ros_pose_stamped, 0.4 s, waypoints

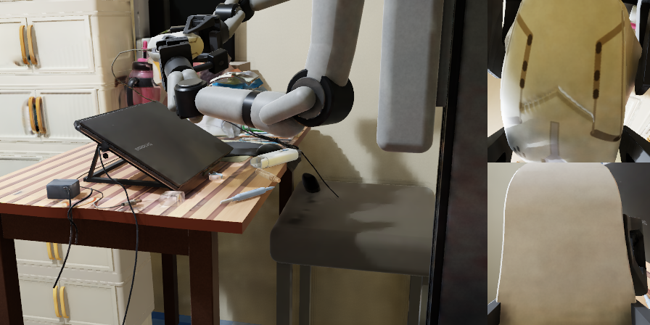R 448 -165 261, 25 94 -22, -2 -22 -97, 62. L 486 -136 251, 49 -79 36, 5 -39 -92, 61. Camera 31 1043 307, 23 -94 -24, -97 -24 -1
right_pose: {position: {x: 0.4485, y: -0.1650, z: 0.2606}, orientation: {x: -0.776, y: 0.087, z: -0.091, w: 0.618}}
right_gripper: {position: 0.0618}
left_pose: {position: {x: 0.4862, y: -0.1362, z: 0.2510}, orientation: {x: -0.198, y: 0.530, z: -0.809, w: 0.160}}
left_gripper: {position: 0.0606}

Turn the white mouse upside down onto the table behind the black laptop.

right_pose: {position: {x: 0.4491, y: -0.1664, z: 0.2608}, orientation: {x: -0.777, y: 0.088, z: -0.093, w: 0.617}}
right_gripper: {position: 0.0464}
left_pose: {position: {x: 0.4863, y: -0.1358, z: 0.2522}, orientation: {x: -0.198, y: 0.533, z: -0.807, w: 0.160}}
left_gripper: {position: 0.0490}
